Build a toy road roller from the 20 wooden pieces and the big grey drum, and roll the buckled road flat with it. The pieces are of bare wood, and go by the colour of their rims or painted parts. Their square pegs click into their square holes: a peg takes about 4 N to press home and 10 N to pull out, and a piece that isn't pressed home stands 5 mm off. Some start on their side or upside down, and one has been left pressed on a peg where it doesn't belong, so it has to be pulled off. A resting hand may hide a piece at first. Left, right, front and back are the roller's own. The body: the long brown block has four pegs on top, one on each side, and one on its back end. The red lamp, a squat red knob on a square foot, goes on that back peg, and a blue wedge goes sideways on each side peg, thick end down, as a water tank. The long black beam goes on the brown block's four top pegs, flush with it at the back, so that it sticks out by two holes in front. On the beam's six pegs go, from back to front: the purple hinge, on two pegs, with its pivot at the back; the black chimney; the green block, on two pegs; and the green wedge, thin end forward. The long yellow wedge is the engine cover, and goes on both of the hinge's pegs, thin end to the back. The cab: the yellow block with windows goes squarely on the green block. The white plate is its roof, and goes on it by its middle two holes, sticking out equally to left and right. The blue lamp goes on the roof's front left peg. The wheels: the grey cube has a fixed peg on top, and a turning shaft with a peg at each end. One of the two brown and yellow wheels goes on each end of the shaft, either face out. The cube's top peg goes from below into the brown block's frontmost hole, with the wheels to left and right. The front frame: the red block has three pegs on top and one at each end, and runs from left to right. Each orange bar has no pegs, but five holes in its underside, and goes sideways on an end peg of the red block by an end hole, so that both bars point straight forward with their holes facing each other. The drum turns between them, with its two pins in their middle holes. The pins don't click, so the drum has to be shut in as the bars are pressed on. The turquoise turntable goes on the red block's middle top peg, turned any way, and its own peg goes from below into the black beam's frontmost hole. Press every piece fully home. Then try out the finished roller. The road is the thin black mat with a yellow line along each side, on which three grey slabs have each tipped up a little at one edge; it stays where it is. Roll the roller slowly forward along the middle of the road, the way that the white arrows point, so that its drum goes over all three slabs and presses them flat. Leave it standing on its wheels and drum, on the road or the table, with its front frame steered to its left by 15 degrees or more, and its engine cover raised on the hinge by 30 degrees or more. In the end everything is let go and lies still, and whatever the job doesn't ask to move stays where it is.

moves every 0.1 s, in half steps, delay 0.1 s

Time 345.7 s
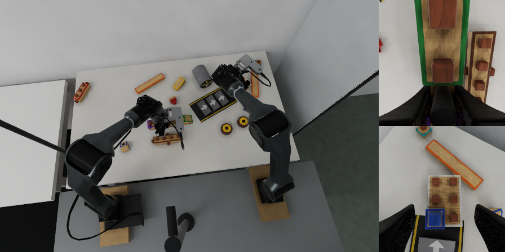C567 R551702389540586531563499422081 L468709339505599512517511402031

L504492505
L502496504
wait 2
L508498481
L512500460
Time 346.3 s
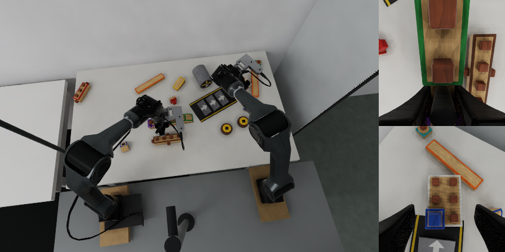C567 R551702389540586531563499422081 L469707340506599514517513402031

L512504446
L506508447
L504510454
L502510472
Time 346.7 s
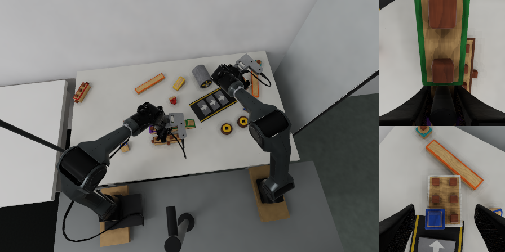C567 R551702389540586531563499422081 L471707332507599515517514402031

L501510477
L498510477
L497510476
L498512477
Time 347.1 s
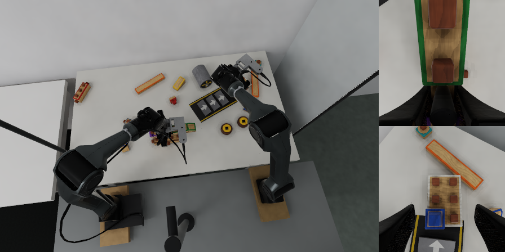C567 R551702389540586531563499422081 L471707329507599516517514402031

L497512479
L497512479497500501490
L498512482
L497512486
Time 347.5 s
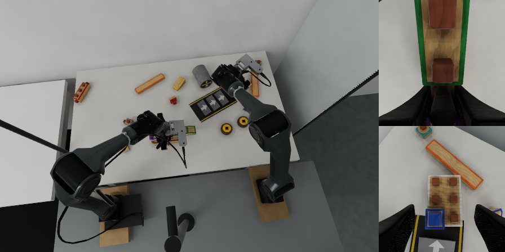C567 R551702389540586531563499422081 L471707326507598516517514402031

L498512492
L497510493
L496510495
L496510495
L497512493
L498510496
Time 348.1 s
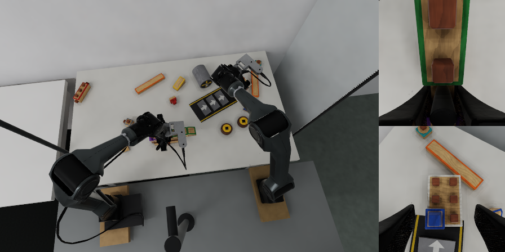C567 R551702389540586531563499422081 L471707325508598516517514402031

L499508497
L499506497
L498506499
L498506499
L500504500
hold
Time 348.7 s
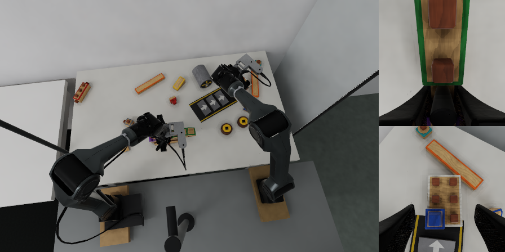C567 R551702389540586531563499422081 L471708325507599515517514402031

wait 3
L500504500
L500508500497500501490
L500510500
L500512500
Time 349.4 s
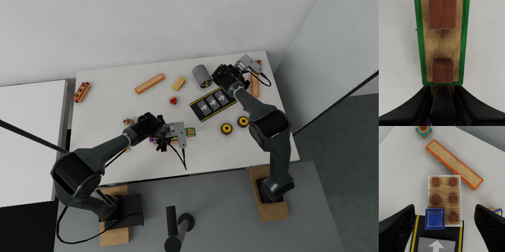C567 R551702389540586531563499422081 L471709324507599514517513402031

L499510502
L499508502
L497508501
L496508499
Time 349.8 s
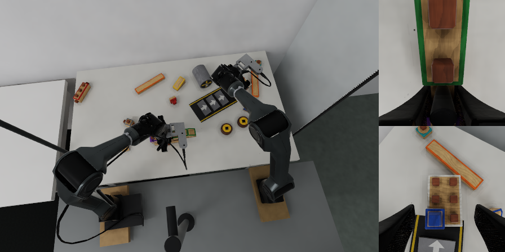C567 R551702389540586531563499422081 L471711325507599514517513402031

L496508499
L496508499
L496508499
L496506499
L496506499
L496506499
L496506499
L496506499
L496506499
L496506499
L499502504
L502498508
L503498509
L505498511
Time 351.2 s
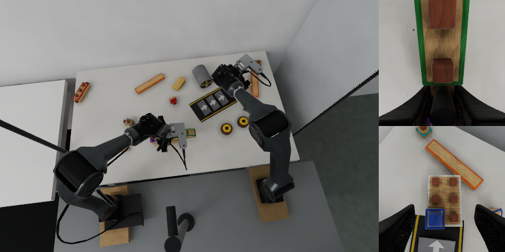C567 R551702389540586531563499422081 L471711325507599514516513402031

L505498511
L503500509
L503498509
L503494509
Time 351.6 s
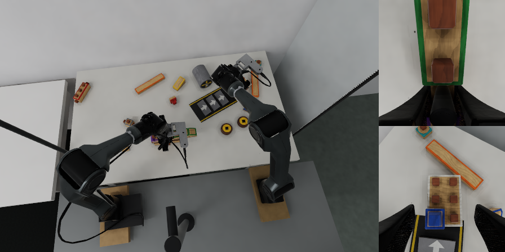C567 R551702389540586531563499422081 L472712326506599513516512402031

L503496509499500502490
L504498508498500506490
L504502508494500508490
L503504507492500512490
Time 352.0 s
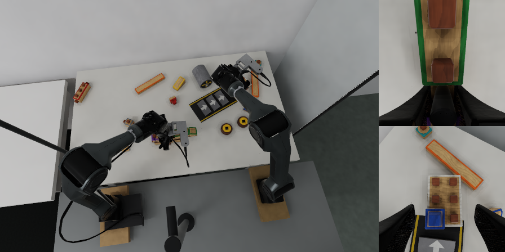C567 R551702389540586531563499422081 L473712327504599512517511402031

L501506506489500509490
L501506503486500507490
L499506502486500503490
L496506499486500500490
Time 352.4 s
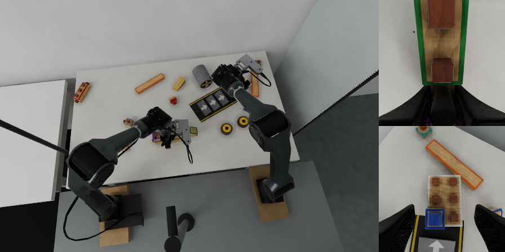C567 R551702389540586531563499422081 L473713327500600506516506402031

L497504498488500499490
L497504498493500500490
L497504498
L497504498
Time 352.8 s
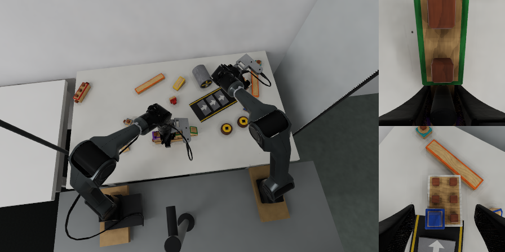C567 R551702389540586531563499422081 L473713327501600502516502401031

L497504498
L497504498
L497504498
L498504499
L499504497
L499504497
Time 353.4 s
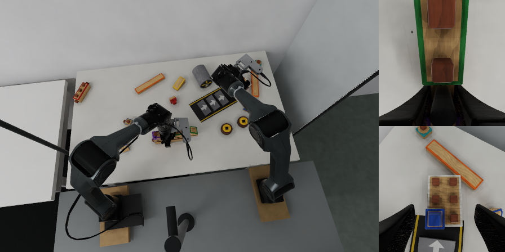C567 R551702389540586531563499422081 L473713327501600501516501401031

L498504499
L492526487492500504490
L487542477487502508490
L486546474486502510490
L479556470485500512490
L475564465483500515490
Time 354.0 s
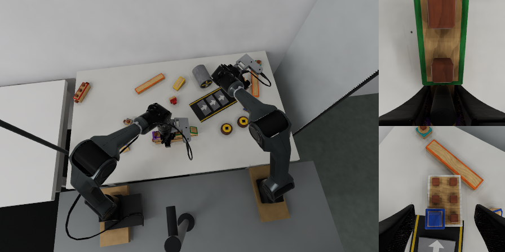C567 R551702389540586531563499422081 L473714327501600501516501401031

L473570461480500516490
L470572459480500516490
L469572456479500517490
L468572455479500517490
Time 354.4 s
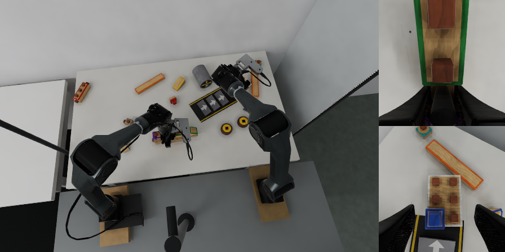C567 R551702389540586531563499422081 L473715327501600500516500401031

L467568456481502521490
L467566456483504525490
L467566459485500519490
L472566460488496511490
L471568457483496508490
L471566457477498506490
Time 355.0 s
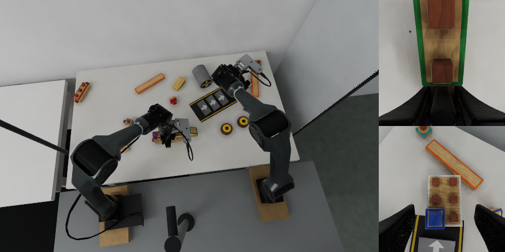C567 R551702389540586531563499422081 L473715327500600501516501401031

L471566457473502511490
L471564452469506518490
L469564453475502524490
L466564454480498527490
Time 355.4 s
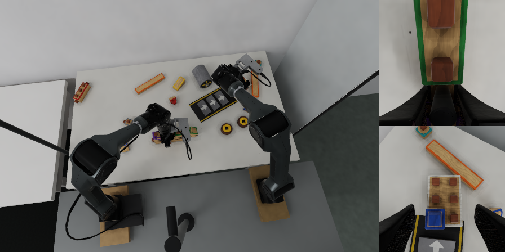C567 R551702389540586531563499422081 L473715328502600499516499401031

L468564455483498522490
L469564456483498515490
L468564457481498514490
L468566457481500514490
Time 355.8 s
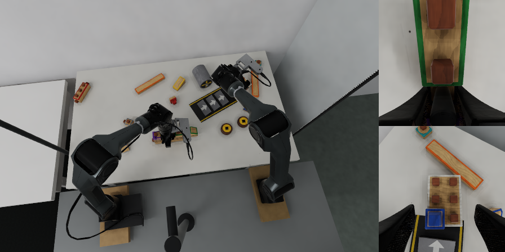C567 R551702389540586531563499422081 L473715327500600500516500401031

L468566457481500514490
L468566457481498514490
L468566457481498514490
L468566457481500514490
L468566457481500514490
L468566457481500514490
L478546468486500510490
L486526481491500506490
L492512490495500504490
L502494501500500500490
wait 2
L498500499500500500519
L498500499500500500519
L498500499500500500516
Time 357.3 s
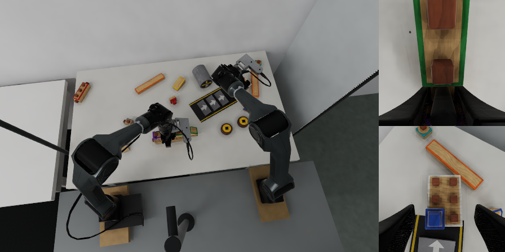C567 R551702389540586531563499422081 L473715328500600500516500401040

L498496496
L498494496
L497494498
L497496498
L499470497
L502444497
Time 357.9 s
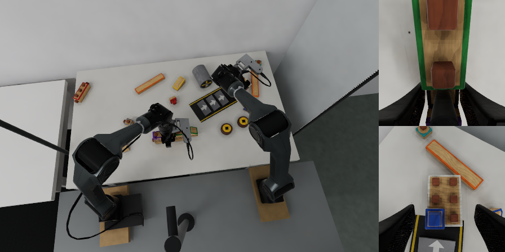C567 R551702389540586531563499422081 L473716328500600499516499401049

L499426497
L498418499
L491420496
L484422495
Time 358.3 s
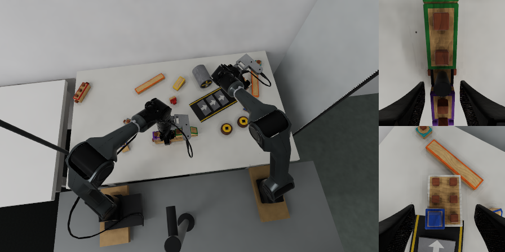C567 R551702389540586531563499422081 L473705328501600500516500401049

L495440518503490495500
L507460543507482490500
L517474564510474485500
L520482571510470485500
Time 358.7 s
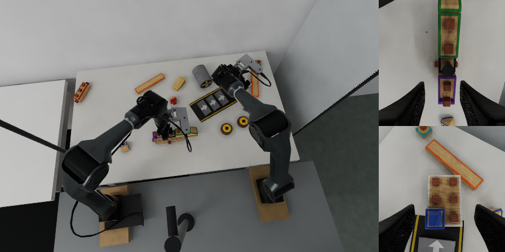C567 R551702389540586531563499422081 L473696331504600503521502402049

L520484578511466483500
L521482584513466480500
L519478591514464478500
L518474596515464477500
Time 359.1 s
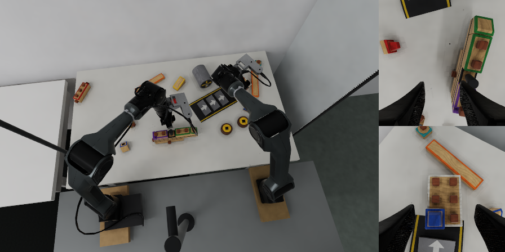C567 R551702389540586531563499422081 L475693342510599509538504407049

L516478570512474482500
L513478571513474480500
L511476581514472478500
L514476574515476481500
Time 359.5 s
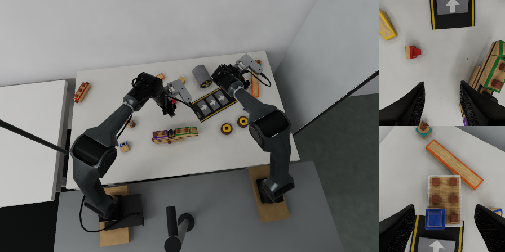C567 R551702389540586531563499422081 L475692353516597515552504415049

L512478580516474479500
L511478589517472478500
L511478584517474478500
L514486588516476479500
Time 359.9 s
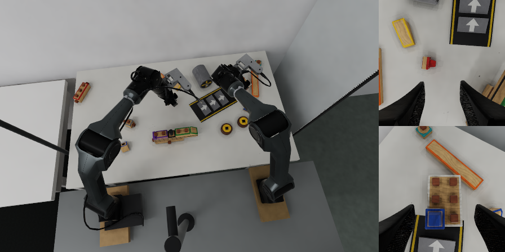C567 R551702389540586531563499422081 L476692364521595522563503423049

L512492594518476481500
L514496595519478479500
L514506591518480481500
L516512588519482482500
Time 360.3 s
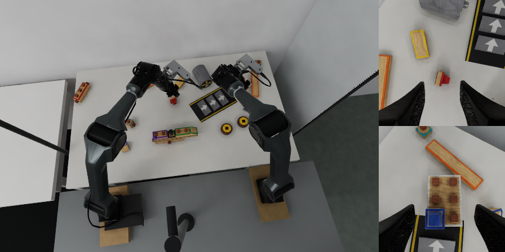C567 R551702389540586531563499422081 L476697376525593527572501431049

L517510583518484483500
L515496565519488486500
L513488557518490488500
L512480551518492488500
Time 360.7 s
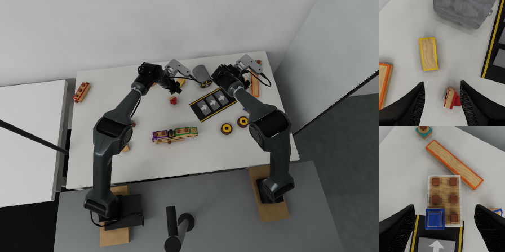C567 R551702389540586531563499422081 L477706385526592530576500435049

L514476552518492488500
L511474548518492488500
L511470545518492488500
L511464541518492488500
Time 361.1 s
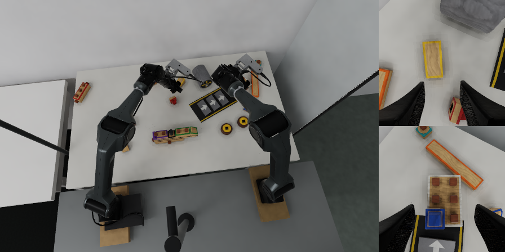C567 R551702389540586531563499422081 L478711389527591531578499437049

L510460540519492489500
L511460538519494489500
L511460538519494489500
L511458538518494490500
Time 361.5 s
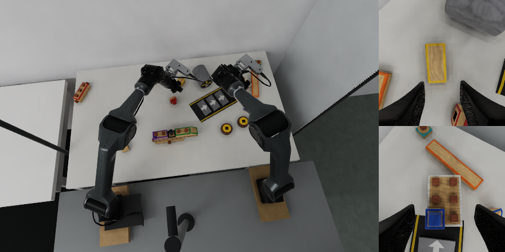C567 R551702389540586531563499422081 L478713391527591533579498439049

L510452535518494490500
L511448531518496490500
L510444528517496492500
L508444527517496492500
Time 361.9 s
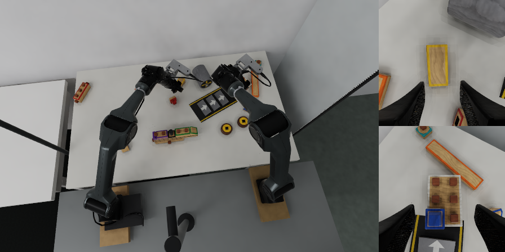C567 R551702389540586531563499422081 L478715392527590533580498440049

L508446527517496492500
L508446524517496492500
L507450522514498493500
L505458518512498493500
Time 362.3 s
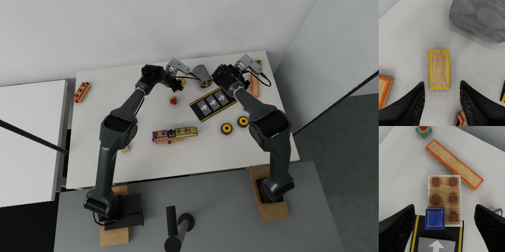C567 R551702389540586531563499422081 L478713394528589536580499440049

L503472509508498496500
L502486504
hold
L499504497
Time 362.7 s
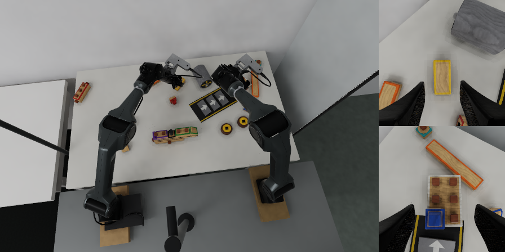C567 R551702389540586531563499422081 L479708396530586541581500441049

L499506497
L499506497
L501504498
hold
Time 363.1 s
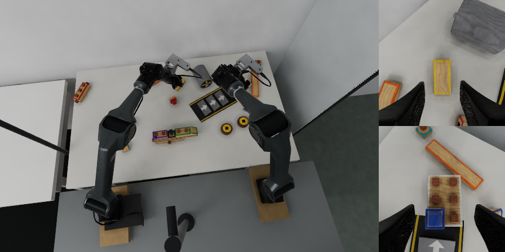C567 R551702389540586531563499422081 L479708396530586540581500441049

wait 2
L506522506
L512538510
L513544513
L513544513
L514538512
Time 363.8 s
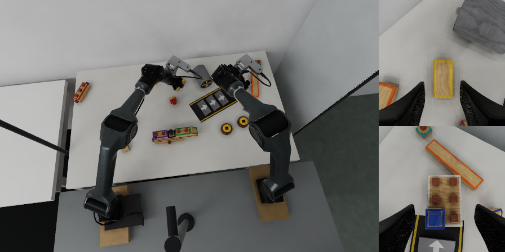C567 R551702389540586531563499422081 L479713397530587540581499442049

L514528512
L513524509
L514516504
L514516504
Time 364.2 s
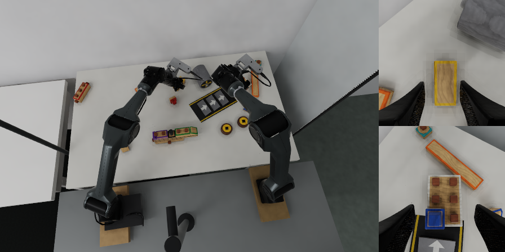C567 R551702389540586531563499422081 L480718398529587540582499442049

L516514505
L516518505
L514514504
L512510503
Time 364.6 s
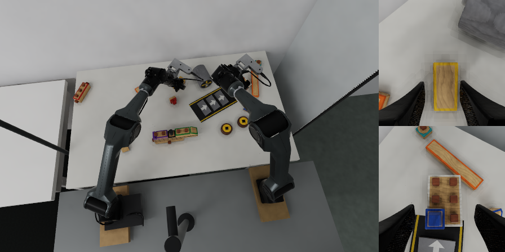C567 R551702389540586531563499422081 L480720399529587540582499442049

L512506501
L512504501
L510502499
L510502499
L510502499
L510502499502504501460
